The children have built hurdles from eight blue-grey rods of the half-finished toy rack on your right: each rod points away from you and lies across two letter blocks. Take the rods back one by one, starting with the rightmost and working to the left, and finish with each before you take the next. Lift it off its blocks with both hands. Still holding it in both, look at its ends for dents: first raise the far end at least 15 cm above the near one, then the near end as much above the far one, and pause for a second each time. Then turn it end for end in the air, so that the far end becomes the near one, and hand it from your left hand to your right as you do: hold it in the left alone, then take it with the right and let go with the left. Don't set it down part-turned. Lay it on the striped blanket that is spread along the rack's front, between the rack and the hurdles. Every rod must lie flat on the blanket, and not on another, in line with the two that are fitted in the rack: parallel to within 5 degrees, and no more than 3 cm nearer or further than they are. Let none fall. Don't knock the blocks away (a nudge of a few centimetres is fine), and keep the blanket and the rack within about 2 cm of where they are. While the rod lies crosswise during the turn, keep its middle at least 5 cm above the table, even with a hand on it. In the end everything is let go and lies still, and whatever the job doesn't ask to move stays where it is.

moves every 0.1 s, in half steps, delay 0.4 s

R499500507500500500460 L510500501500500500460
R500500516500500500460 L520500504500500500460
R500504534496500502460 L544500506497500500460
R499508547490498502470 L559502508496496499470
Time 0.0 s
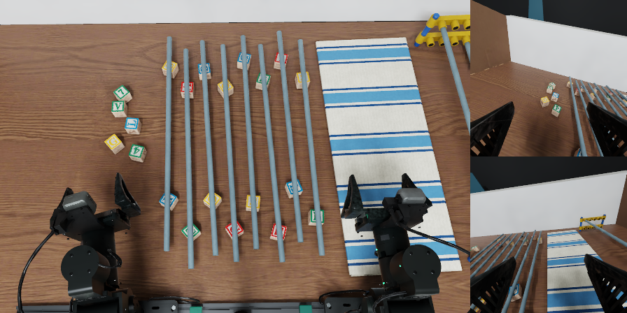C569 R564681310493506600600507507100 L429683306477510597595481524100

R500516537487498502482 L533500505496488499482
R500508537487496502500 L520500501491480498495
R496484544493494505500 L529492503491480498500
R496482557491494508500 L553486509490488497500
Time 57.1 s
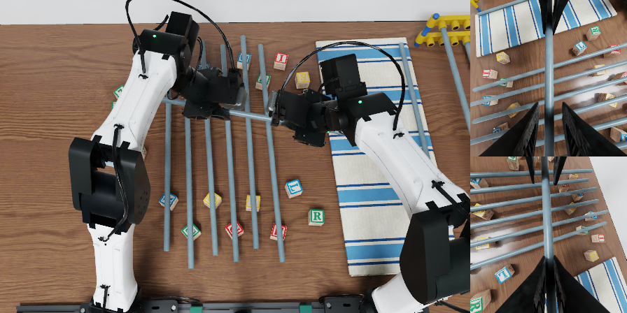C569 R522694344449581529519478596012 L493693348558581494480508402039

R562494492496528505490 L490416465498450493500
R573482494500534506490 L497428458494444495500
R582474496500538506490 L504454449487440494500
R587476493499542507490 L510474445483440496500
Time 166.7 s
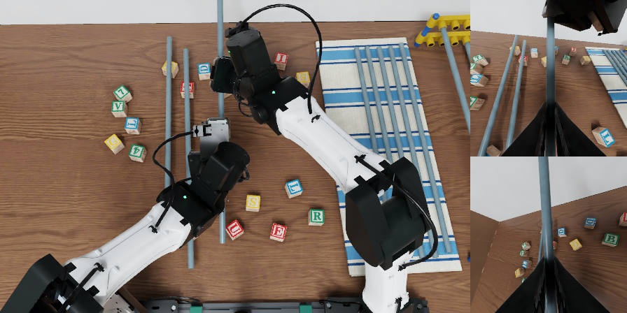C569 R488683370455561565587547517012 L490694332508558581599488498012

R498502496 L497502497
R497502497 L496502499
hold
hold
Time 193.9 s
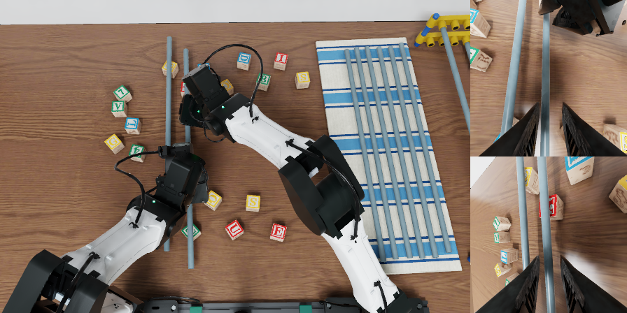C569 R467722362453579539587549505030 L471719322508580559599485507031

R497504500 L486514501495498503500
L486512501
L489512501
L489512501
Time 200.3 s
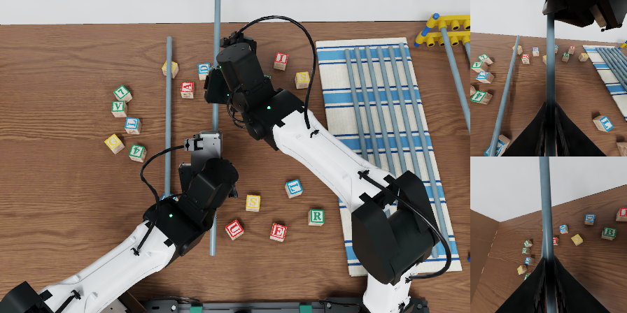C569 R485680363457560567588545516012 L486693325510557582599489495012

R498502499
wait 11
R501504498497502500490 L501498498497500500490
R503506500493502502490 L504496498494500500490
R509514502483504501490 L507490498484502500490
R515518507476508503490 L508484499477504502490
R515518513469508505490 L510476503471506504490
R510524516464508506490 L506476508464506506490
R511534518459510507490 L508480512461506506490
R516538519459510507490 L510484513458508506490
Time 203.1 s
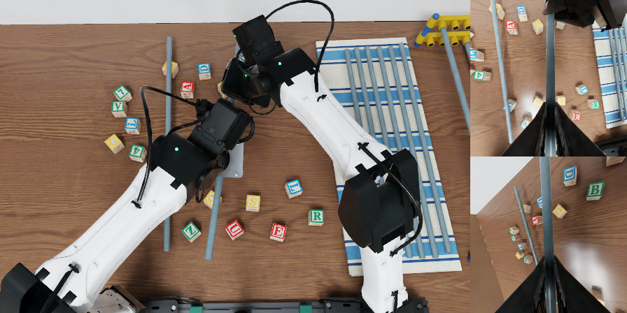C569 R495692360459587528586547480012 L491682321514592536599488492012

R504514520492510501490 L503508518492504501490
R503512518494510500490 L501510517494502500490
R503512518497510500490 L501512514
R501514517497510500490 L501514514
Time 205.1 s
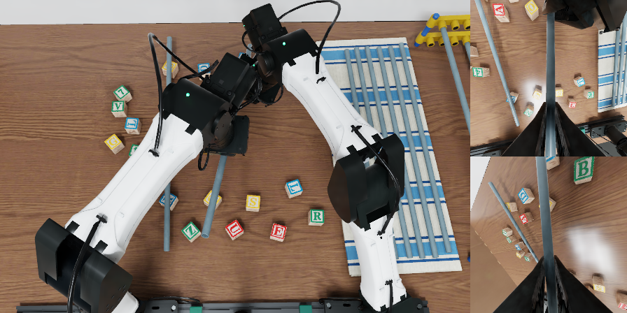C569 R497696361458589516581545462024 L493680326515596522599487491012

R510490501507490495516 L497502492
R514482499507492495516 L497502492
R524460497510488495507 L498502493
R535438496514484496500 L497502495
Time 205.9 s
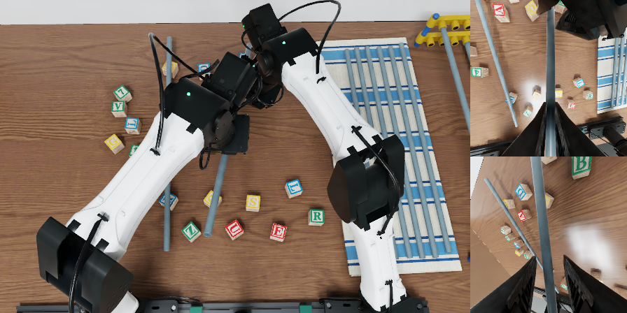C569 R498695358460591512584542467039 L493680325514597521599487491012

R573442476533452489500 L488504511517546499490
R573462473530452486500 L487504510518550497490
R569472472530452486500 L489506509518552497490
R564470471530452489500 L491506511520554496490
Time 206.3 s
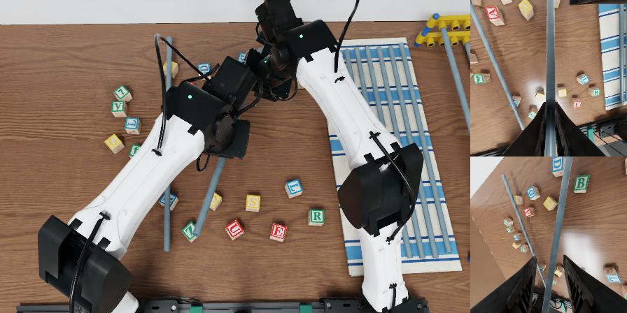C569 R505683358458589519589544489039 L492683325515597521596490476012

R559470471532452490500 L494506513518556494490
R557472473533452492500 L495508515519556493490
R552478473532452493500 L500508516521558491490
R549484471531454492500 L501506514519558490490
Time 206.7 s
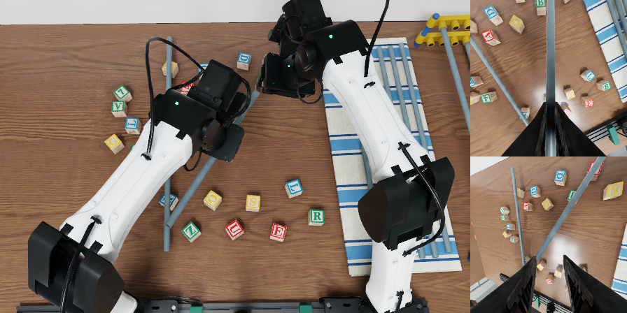C569 R514680354460589520591538515039 L490686328521594525588493453012

R544488470528454492500 L505504515518558489490
R543490468528454492500 L507504519519558487490
R539492470529454493500 L510512522516560487490
R536496470529454493500 L512522520512560486490
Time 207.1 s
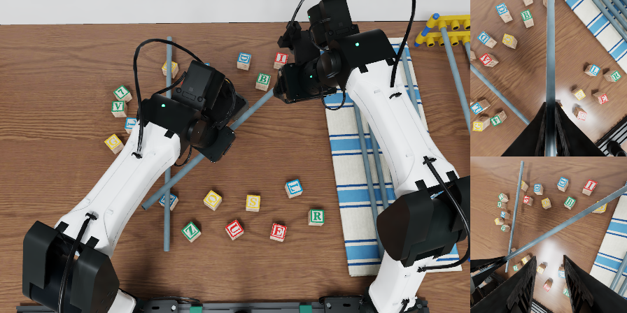C569 R522677352459588524587530540039 L489689331530591527572496431012

R532500469531452492500 L515528526509560487490
R529502469531452492500 L521516534513560485490
R524506468531450492500 L526502541516560485490
R519508469531450492500 L526494541517560483490
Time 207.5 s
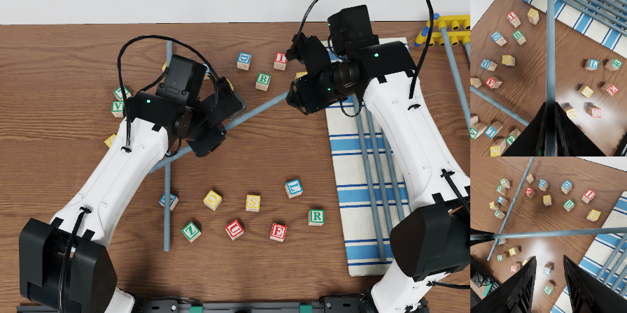C569 R527677348457587526577520560039 L488690335541588524551499414012

R515510470531450492500 L527494542514558483490
R509514471531450492500 L526496541513556485490
R505516473531450492500 L529496540513554488490
R501518474531450492500 L527496539515552486490
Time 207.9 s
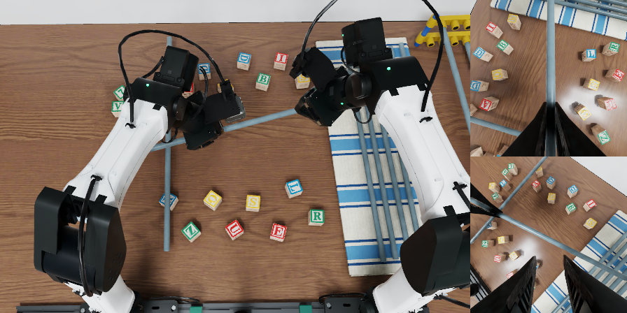C569 R531679346455585528561507579039 L490694339550586514526500403012

R495522478531450492500 L524496539515548486490
R491524479531450492500 L524498536513542488490
R484530481522464495500 L518498528510528488490
R482532484514476499500 L513498519508516488490
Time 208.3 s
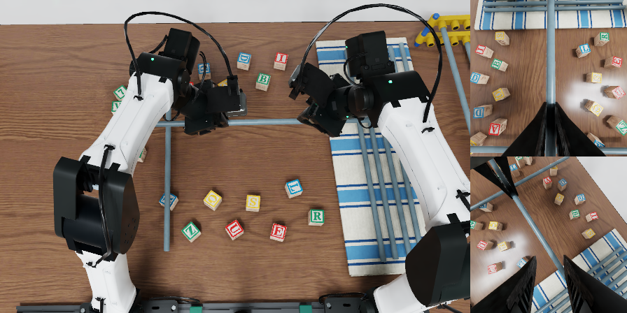C569 R530683343452583528540492591039 L492695344554584501499502400012

R479530485506486500500 L509496511503508490490
R479528482502492501500 L509496511501504490490
R482528484 L508496509499502492490
R490532484 L508498509499500492490
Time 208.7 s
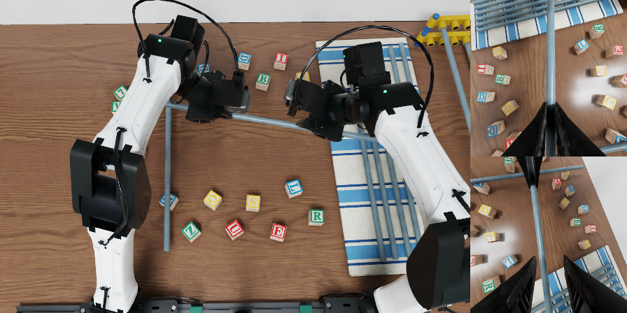C569 R529688344450581530523479595039 L494695348555583496482507402012

R493530486 L506500505498500493490
R495534488494500500500 L503500503
R493536489492500501500
R492540488490500499500
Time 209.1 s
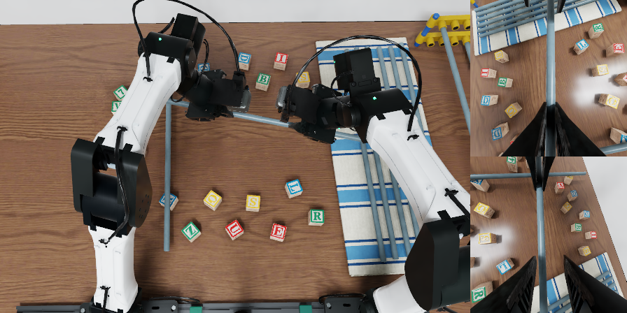C569 R525689344449580531519475595039 L495695348556582496481508402012

R495538488490502499500
R499530486492502501500
R503526487493502499500
R505526485493502499500
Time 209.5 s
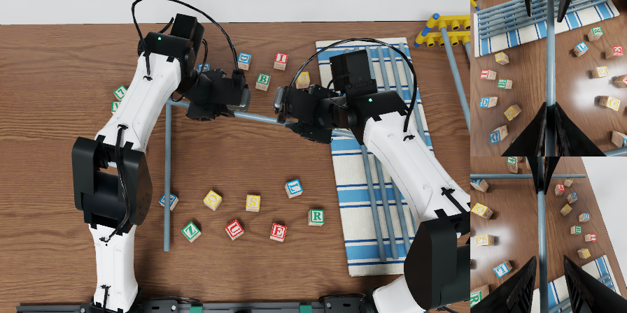C569 R524691344448580531518475595039 L495695349558581495481508402012

R505526485493502499500
R505526485493502499500
R505520488493502499500
R502510494
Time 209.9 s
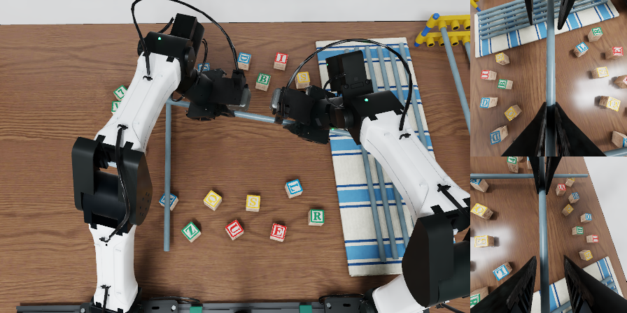C569 R523691345448580531518475595039 L495695349558581495481508402012

R501506498
R501504498
hold
hold
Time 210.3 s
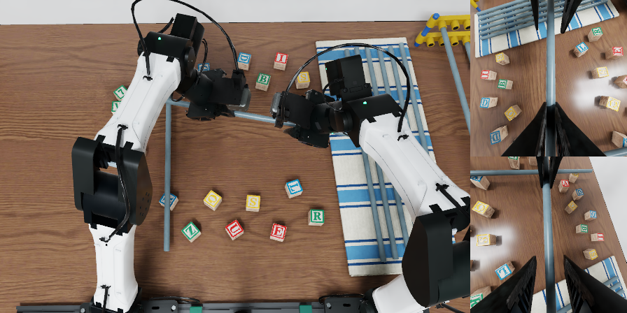C569 R524694343449581529518477596039 L495695349558581495481508402012

hold
R501502498500500500460
R500502500500500500460
R500500500500500500486
R500500500500500500489
R500500500500500500489
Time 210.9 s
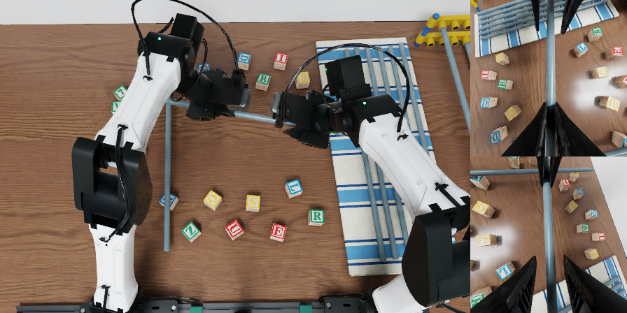C569 R524695343449581529519478596014 L495695349558581495481508402012

R500500500500500500489
hold
hold
L499500502500500500514
L500500503500500500513
L499500502500500500510
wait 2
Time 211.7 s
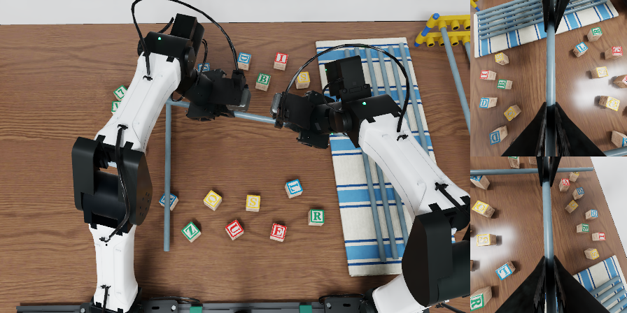C569 R524695343449581529519478596012 L495695348558581495481508402013

hold
L494494498499500502516
L489482498499500502516
R500498500 L472460499500494500508
R503498500502502501490 L457446500501488498500
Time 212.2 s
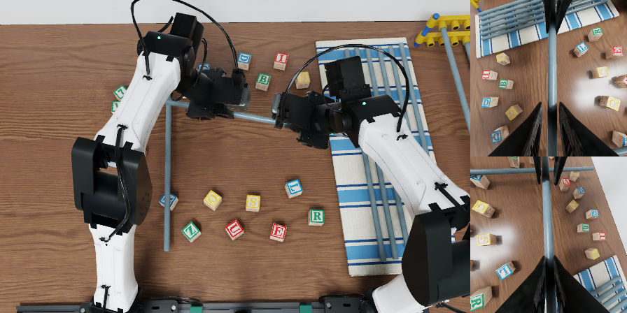C569 R524695343449581529519478596012 L495694349558581495481508402023

R513498498500510503490 L443438493503476497500
R521496497499518504490 L438424489504466495500
R518488497500516503490 L456426481504470495500
R527478499502524504490 L457434474502466494500
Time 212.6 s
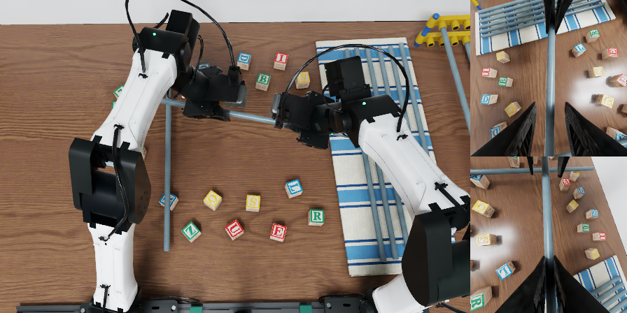C569 R524695343449581528519478596012 L491692348558581494484504401039

R538470501506530505490 L449450464498460493500
R549468498505540507490 L436460455492452494500
R555470497502544507490 L431458454494448492500
R558472497499548507490 L438468452494448492500
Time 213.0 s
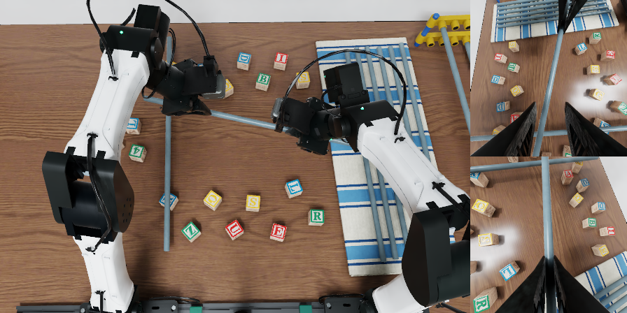C569 R525699341450582528525483595012 L482684348559581505500507400039

R561474497499552507490 L441480449492448494500
R562476495501554508490 L445494450491448492500
R565476495501556508490 L447504452490448494500
R568476495499556507490 L452512451491448495500
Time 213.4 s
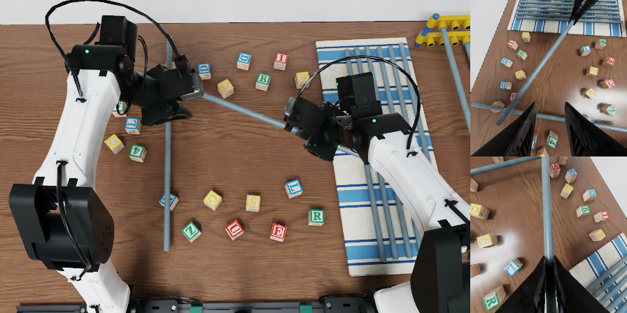C569 R532698339455582536543485589012 L470680343558579519525504403039

R568478495499556507490 L457518452491448495500
R568484495500558506490 L462524455490446497492
R568490495500558506490 L465530457488446495492
R568502495500558506490 L470540461488444495495
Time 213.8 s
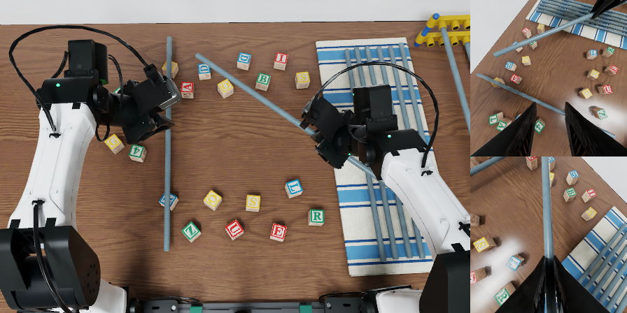C569 R541697337463582544565490575012 L461681337555578531550500413039

R570512494500558506490 L472544463488444495500
R569524493500556506490 L479550463488442495500
R567530492500554506490 L482552466488442495500
R562536492500550506490 L489556470488440495500
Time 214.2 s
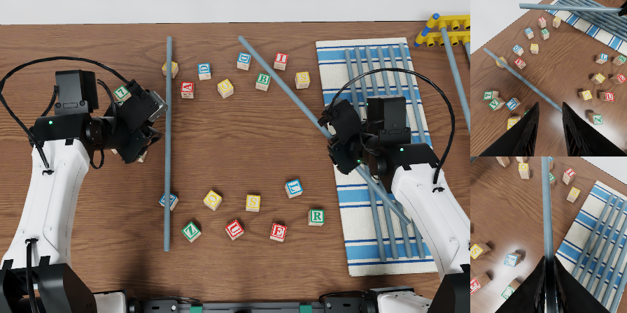C569 R550699335473583550583494555012 L456685332547577542570497428032

R559540493500548506490 L498558472488440495500
R555544494502544504490 L505560475488442495500
R552552495499542502490 L504560477488440495500
R539540494497530500490 L497542482491454498500
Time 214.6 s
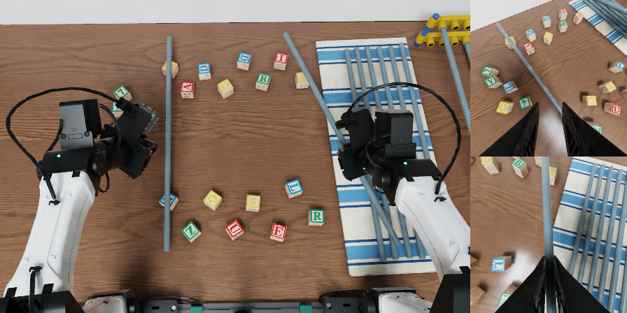C569 R559707332484584552595498532012 L453694329536578552587492451031

R531540495497522500490 L497538482493456499500
R526534501501516498490 L499532489497458500500
R523538501501514498490 L502536486497460500500
R520526498500510497490 L496526486496470502500
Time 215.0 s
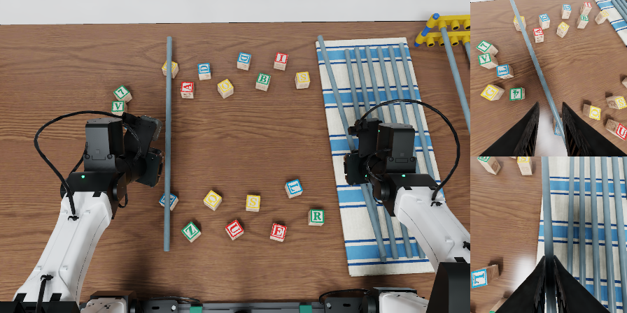C569 R565715331491584554599501514012 L455703327525580554596487474031

R518520500500508497490 L493526486496472502500
R516516503503506497490 L496526489497476503500
R516518503501506496490 L499532486496478502500
R516518500500506497490 L497532485495478503500
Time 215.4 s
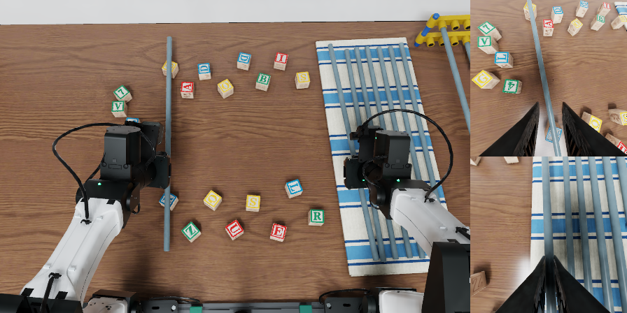C569 R566722330493584554600502509012 L456707327518580557598486490031

R514512502501506496490 L496526486495482503500
R513510503503504497490 L498524487497486503500
R513512503503504497490 L498524487499490504500
R513514503 L499526486499492504500
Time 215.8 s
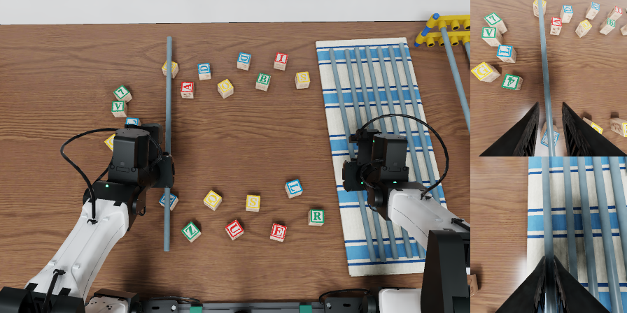C569 R566725330494584554600502508012 L456709327513581558599485499031

R513510500 L500524484498494506500
R513508498 L499518486498494506500
R514506496 L498514487499496504500
R514504496 L496512486499496504500
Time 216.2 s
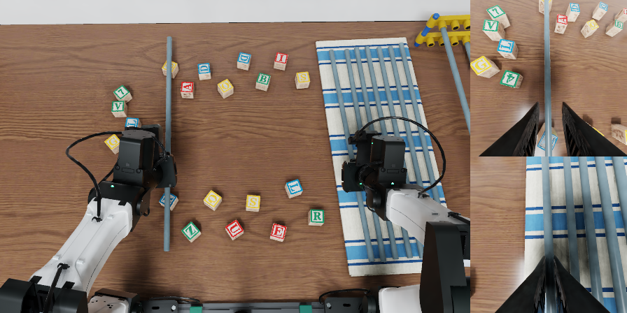C569 R566727331494583555600502508012 L457711327511581558599484504031

R514504496 L496512486
R513504498 L496512486499498504500
R511504496 L498508490
R508504497 L498500496
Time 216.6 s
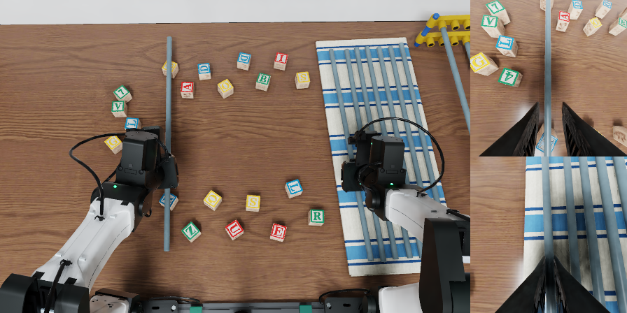C569 R566727331494583555600502508012 L457712327510581558599484506031

R505504497
R505502497 L500494500
R505504497 L502494501
R504502498 L502494501
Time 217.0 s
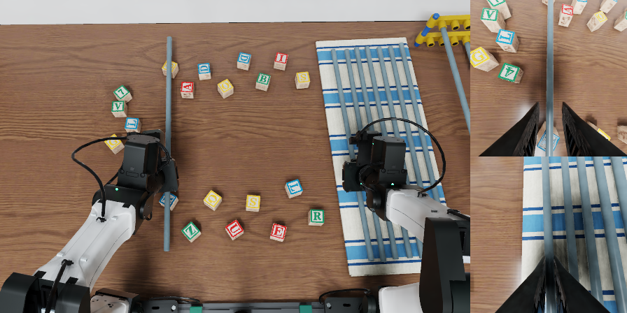C569 R567727331494583555600502507012 L456714325508582557599486507031

R503502497
R503502497
hold
hold
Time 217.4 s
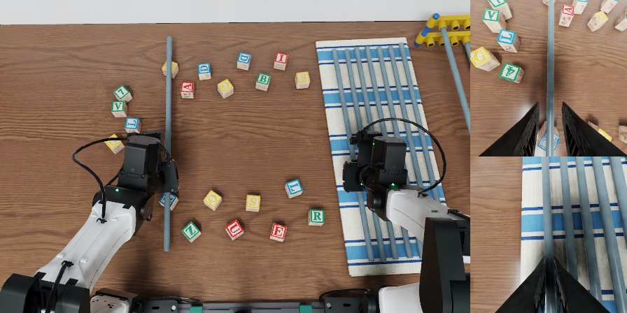C569 R568727331495583555600502507012 L456714325507582557599486507031

hold
hold
R500502500498500499514
R500502500498500499506
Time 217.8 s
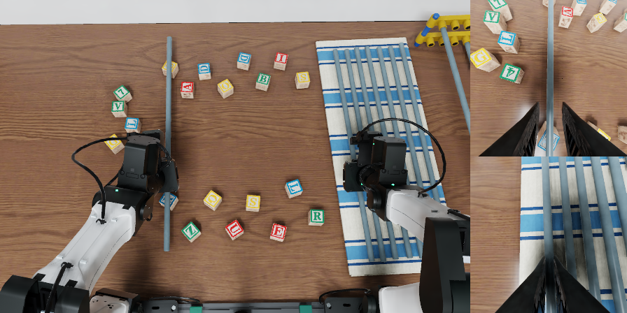C569 R568727331496583555600501507012 L456713325508581558599486507031

R499500502
R492500501
R493498502
R493500502
R493500502
R495486506506498502500
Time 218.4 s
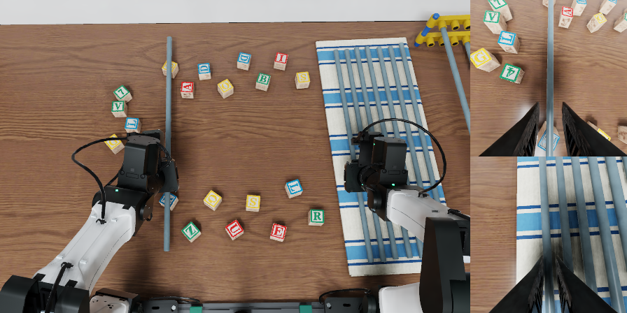C569 R569727331497584555600500505017 L456713325508581558599486507031

R495474512509498502500
R496452517517498501500
R494430526526498501500
R474412533524498502500
R454406535517498504500
R455418538516498506500
R444410560521500510500
R432416561517502514500
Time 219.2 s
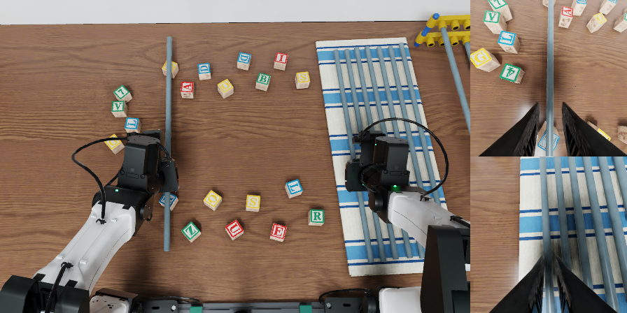C569 R569723331498582558600499505017 L456713325508581558599486507031

R417418560514500517500
R411424561513502519513
R409438557509502521513
R408444553506504521507
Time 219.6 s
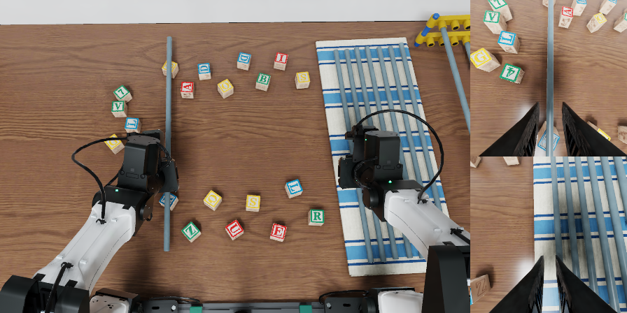C569 R561718332495583555600501507017 L456713325508581558599486507031

R408446553506504521500
R405446553507504522500
R403448552506502524500
R402450547503502524500
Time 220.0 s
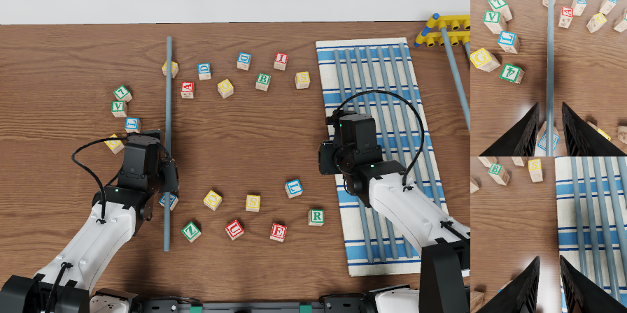C569 R548713337489584554599508508030 L456713325508581558599486507031

R399452548505502525500
R396452548504500527500
R393454545504500527500
R391454544502500528500
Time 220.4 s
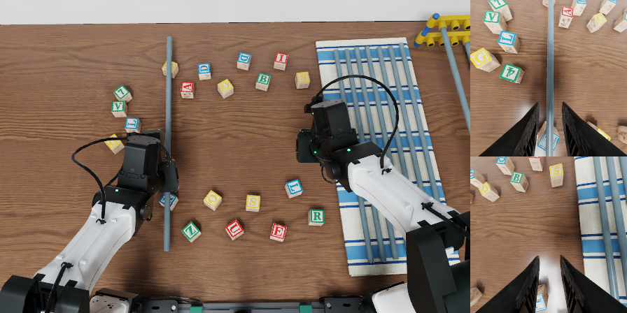C569 R535711342484585551599515507030 L456713325508581558599486507031

R388454541501498527500
R388456539499498528500
R385458539501498530500
R385460536501496530500
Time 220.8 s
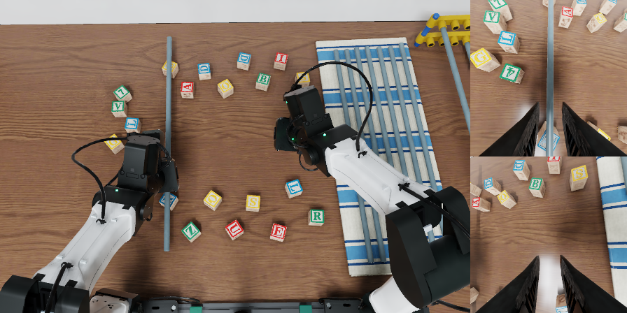C569 R522710347479584550598521505030 L456713325508581558599486507031

R385462533499496528500
R385462533498496527500
R385462533498496527500
R383464532499496528500
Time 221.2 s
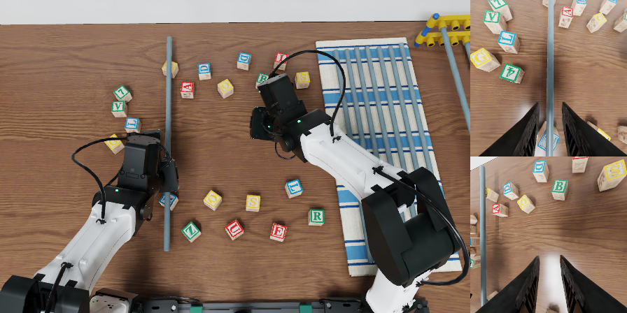C569 R508710352472584547596529504030 L456713325508581558599486507031

R383466529499496528500
R386468526498496527500
R386472526498496527500
R387474524498496527500
